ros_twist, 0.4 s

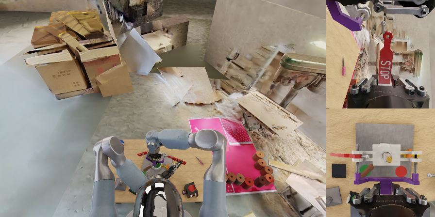R 438 29 564, -5 0 -100, -21 -98 1, 26. L 414 -149 611, 65 -73 -20, 9 -18 98, 28. Camera -59 1 1676, 68 -3 -74, -1 -100 2

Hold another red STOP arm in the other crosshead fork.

right_twist: {linear: {x: 0.000, y: 0.000, z: 0.000}, angular: {x: 0.00, y: 0.00, z: 0.00}}
right_gripper: {position: 0.008}
left_twist: {linear: {x: 0.064, y: 0.000, z: -0.032}, angular: {x: 0.06, y: -0.19, z: 0.15}}
left_gripper: {position: 0.010}
